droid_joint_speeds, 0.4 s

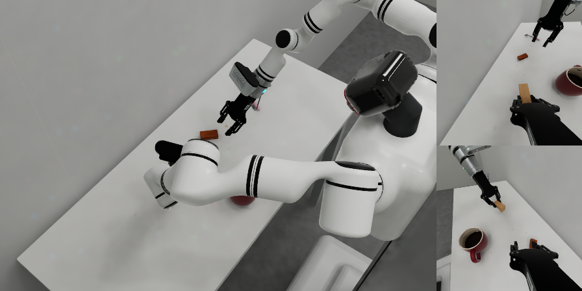R joints 79 81 -11 63 2 16 -87, 451 -61 122, 29 49 -82, 89 -45 5, 46. L joints -70 -79 27 -58 133 25 -45, 447 175 94, 33 -44 -84, -90 -41 -14, 30. Camera -56 662 1199, 36 -48 -80, -80 -59 0

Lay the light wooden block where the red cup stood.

[-0.25, 0.12, 0.11, 0.02, 0.07, -0.47, 0.03, 0.26, 0.28, -0.12, -0.01, 0.35, -0.10, 0.00, -0.11, 1.00]
